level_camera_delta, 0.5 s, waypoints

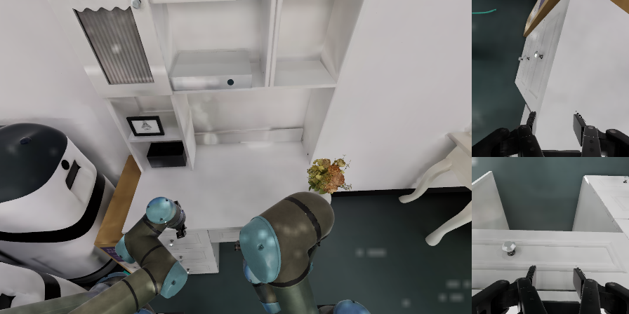R 39 998 422, -2 76 64, -100 0 -4, 53. L -243 836 435, -5 93 37, -28 -37 89, 52. Camera 988, -2 72 69, 100 2 0

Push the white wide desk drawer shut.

done
